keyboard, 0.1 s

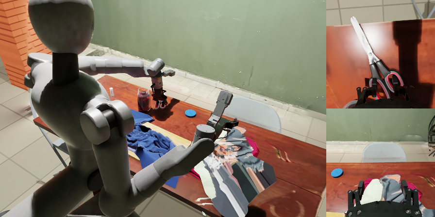R 245 652 826, 47 30 83, 87 1 -50, 70. L -19 870 1243, 9 98 19, 84 3 -54, 29. Camera 891, 0 59 81, 100 0 0

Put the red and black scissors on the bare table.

L> f1 s1 x29
